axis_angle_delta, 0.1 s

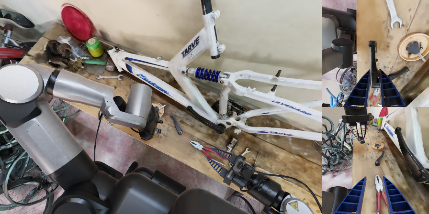R 259 -84 119, 19 90 -40, 98 -20 0, 36. L 242 185 95, 0 -12 -99, 98 21 -2, 18. Camera 148 96 809, 27 14 -95, 46 -89 0

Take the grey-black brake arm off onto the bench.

right position: 0.0 0.0 0.0; rotation: 0.82 0.53 -0.21 0.1; gripper: 3.7
left position: -0.8 0.3 -4.8; rotation: 0.63 -0.33 -0.70 3.0; gripper: 0.0
